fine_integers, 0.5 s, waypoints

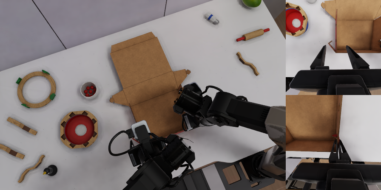R 231 -156 54, 12 0 -99, 0 -100 0, 5. L 226 31 93, 55 1 -83, 1 -100 -1, 61. Camera 171 51 843, 24 -9 -97, -36 -93 0
23130,-15557,5433,31356,-19,1850,505,22555,3137,9309,-29986,-49,-9068,6096

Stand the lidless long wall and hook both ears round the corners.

23142,-15563,5439,31354,-19,1858,0,23041,2890,5716,-30023,-7,-9018,6166
